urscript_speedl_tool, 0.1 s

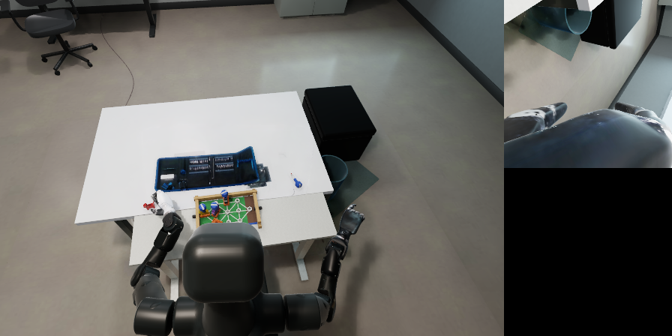R 485 1109 529, 37 59 72, 12 -80 59, 48, tips -34 81 169, -36 148 180, -33 94 115, -52 94 112, -70 99 108. L -452 1155 585, -81 57 15, 10 -12 99, 59, tips 3 81 166, 5 158 179, 14 99 111, 32 102 111, 50 107 111. Camera 1237, 1 82 57, 100 -2 0

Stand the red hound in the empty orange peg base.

speedl(in_tool([0.000, 0.000, 0.000, 0.00, 0.00, 0.00]), a=5) # right
rq_move(101) # right
set_thumb([0.000, 0.000, 0.000]) # right
set_index([0.000, 0.000, 0.000]) # right
set_middle([0.000, 0.000, 0.000]) # right
set_ring([0.000, 0.000, 0.000]) # right
set_little([0.000, 0.000, 0.000]) # right
speedl(in_tool([0.007, 0.037, 0.062, 0.95, -0.44, -0.42]), a=5) # left
rq_move(65) # left
set_thumb([0.000, 0.000, 0.000]) # left
set_index([0.000, 0.000, 0.000]) # left
set_middle([0.000, 0.000, 0.000]) # left
set_ring([0.000, 0.000, 0.000]) # left
set_little([0.000, 0.000, 0.000]) # left
